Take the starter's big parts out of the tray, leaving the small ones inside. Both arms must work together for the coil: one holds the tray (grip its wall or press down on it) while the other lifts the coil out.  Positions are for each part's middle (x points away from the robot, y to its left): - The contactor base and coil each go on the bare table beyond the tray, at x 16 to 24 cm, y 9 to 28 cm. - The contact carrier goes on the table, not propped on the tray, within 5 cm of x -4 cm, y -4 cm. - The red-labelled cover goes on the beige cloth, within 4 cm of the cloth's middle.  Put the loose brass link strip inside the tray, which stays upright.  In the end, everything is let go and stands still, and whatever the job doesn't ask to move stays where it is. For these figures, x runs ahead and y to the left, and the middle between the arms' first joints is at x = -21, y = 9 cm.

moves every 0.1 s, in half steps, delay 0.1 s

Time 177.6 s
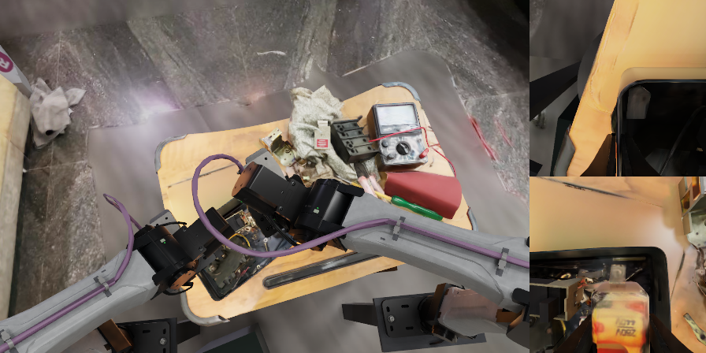C571 R500668299475589537584500555030 L461688270488598514578500562003

R472488572500518498500 L498514498
R467484580502520500500 L498514498
R472480564504516502500 L498514498
R472478566504516504500 L498514498
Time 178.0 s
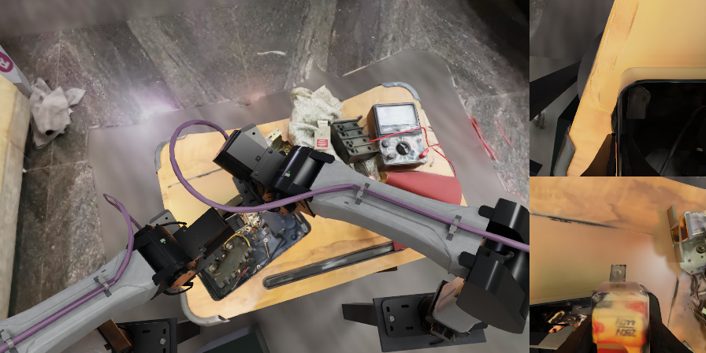C571 R495669310480591537588499548030 L461688270488598514578500562003

R474480570504518502500 L496514498
R467480586504522502500 L496514498
R476482570504518502500 L496514498
R480486565504518500500 L496514498
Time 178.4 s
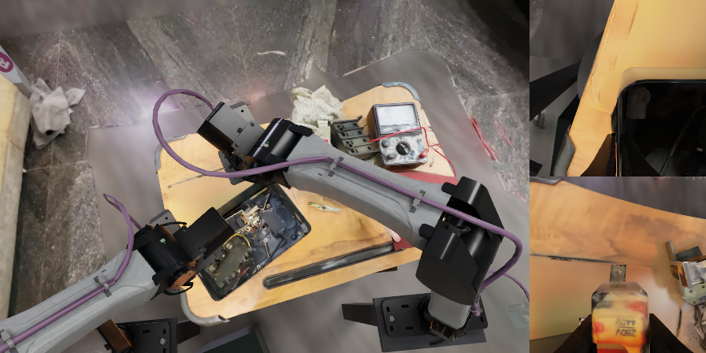C571 R489669321482590539591500542030 L461688270488598514578500562003

R480486565504520498500 L498514498
R469486582506524500500 L498514498
R484486563506520500500 L498514498
R501512544504516496500 L496514498
